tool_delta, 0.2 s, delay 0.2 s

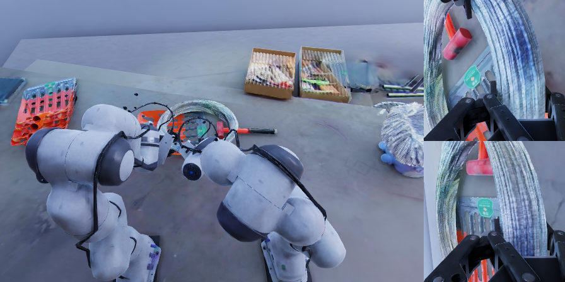R -53 981 622, 9 68 73, 4 73 -69, 48. L -182 979 639, 58 73 37, -40 64 -65, 50. Camera 1093, -2 83 56, 100 2 0

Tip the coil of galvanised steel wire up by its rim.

R513453495499502505462 L508455488504505498459
